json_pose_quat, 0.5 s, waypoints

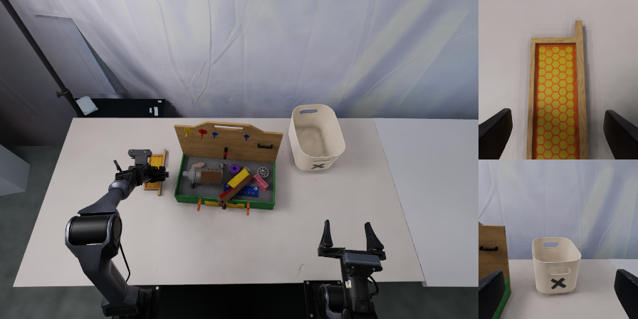R 167 -309 288, 100 -9 -1, -9 -100 3, 100. L 449 313 56, 51 0 -86, -3 -100 -2, 84. Camera -7 -1 988, 48 -3 -88, -2 -100 2
{"right": {"position": [0.167, -0.309, 0.288], "rotation": [0.043, 0.709, -0.018, 0.704], "gripper": 0.100}, "left": {"position": [0.449, 0.313, 0.056], "rotation": [0.004, -0.964, 0.015, -0.267], "gripper": 0.084}}

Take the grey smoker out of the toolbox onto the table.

{"right": {"position": [0.166, -0.309, 0.288], "rotation": [0.043, 0.708, -0.018, 0.704]}, "left": {"position": [0.414, 0.269, 0.113], "rotation": [0.049, -0.918, 0.156, -0.361], "gripper": 0.070}}
